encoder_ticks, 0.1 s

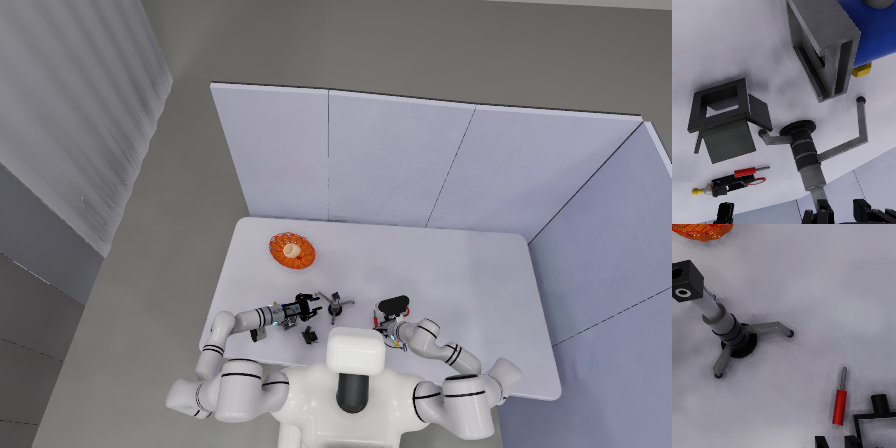R joints 16 100 -132 -116 -152 -75 220, 266 -104 59, 29 27 -92, 37 -92 -16, 18. L joints 3 -99 102 81 76 56 -252, 322 108 111, 42 -79 -45, 91 35 24, 25. Camera -119 42 1399, 50 1 -86, 6 -100 2
2225,3189,551,723,315,1198,4550,18,2079,916,3210,2970,2916,2682,-820,25

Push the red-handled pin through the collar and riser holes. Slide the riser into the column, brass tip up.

2313,3235,554,701,300,1017,4621,19,2069,968,3230,3042,2994,2655,-854,26
